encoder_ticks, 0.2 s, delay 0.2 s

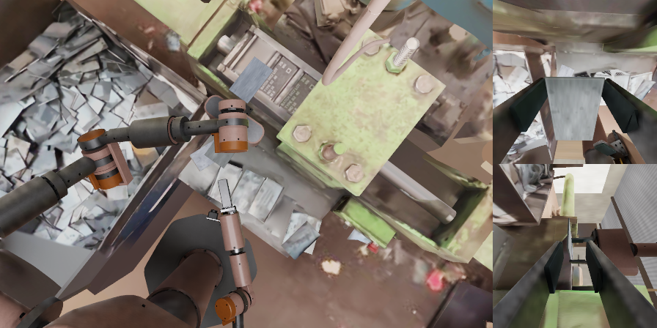R joints 88 -98 -124 -96 -139 -13 41, 404 55 264, 74 67 1, -1 0 100, 26. L joints -142 -102 142 -70 -34 110 -53, 541 99 263, 0 0 -100, -8 -100 0, 62. Camera 404 -13 1329, 7 4 -100, 51 -86 0
3045,929,641,952,467,1900,2513,26,434,888,3658,1254,1657,3303,1450,62

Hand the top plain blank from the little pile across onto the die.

3039,893,644,984,450,1928,2502,27,415,887,3670,1264,1635,3298,1417,55
